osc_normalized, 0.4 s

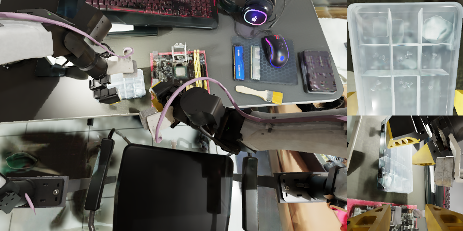R 248 44 89, 54 75 -39, 50 9 86, 34. L 314 170 34, 0 -25 -97, -99 -16 5, 92. Camera 53 -1 559, 28 -1 -96, -2 -100 1

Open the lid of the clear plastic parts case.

[0.000, 0.000, 0.000, 0.000, 0.000, 0.000, 0.27, 0.001, -0.019, 0.050, -0.047, 0.303, -0.006, -0.85]
